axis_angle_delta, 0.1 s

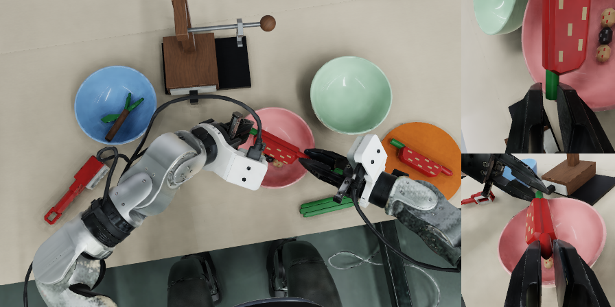R 259 -105 88, 54 78 -31, 72 -62 -31, 10. L 318 -20 82, 34 -64 -68, -63 38 -67, 10. Camera 146 27 816, 19 -2 -98, -12 -99 0

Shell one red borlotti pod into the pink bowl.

right position: 0.0 -0.1 0.1; rotation: -0.59 -0.80 0.14 14.1; gripper: 0.0
left position: -0.1 -0.1 0.1; rotation: -0.11 -0.58 -0.81 0.4; gripper: 0.0
